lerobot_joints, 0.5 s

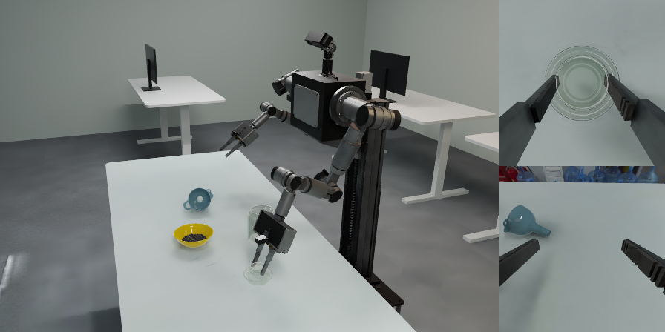R joints 64 -70 -68 -139 29 64 2, 316 -398 187, 80 1 -60, 0 -100 -1, 92. L joints -101 -110 80 -111 20 93 8, 461 433 58, 42 7 -91, 16 -99 0, 51. Camera 953 1673 902, -33 -88 -34, -94 35 0
{"right_j1.pos": 64.5, "right_j2.pos": -69.8, "right_j3.pos": -67.8, "right_j4.pos": -139.2, "right_j5.pos": 29.4, "right_j6.pos": 64.0, "right_j7.pos": 2.0, "right_grip.pos": 100, "left_j1.pos": -101.3, "left_j2.pos": -110.0, "left_j3.pos": 79.5, "left_j4.pos": -111.4, "left_j5.pos": 20.3, "left_j6.pos": 92.5, "left_j7.pos": 8.5, "left_grip.pos": 56}

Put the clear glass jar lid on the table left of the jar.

{"right_j1.pos": 65.1, "right_j2.pos": -70.0, "right_j3.pos": -68.1, "right_j4.pos": -139.4, "right_j5.pos": 29.1, "right_j6.pos": 64.7, "right_j7.pos": 2.0, "right_grip.pos": 100, "left_j1.pos": -100.1, "left_j2.pos": -110.0, "left_j3.pos": 79.2, "left_j4.pos": -110.2, "left_j5.pos": 19.8, "left_j6.pos": 90.4, "left_j7.pos": 8.2, "left_grip.pos": 78}
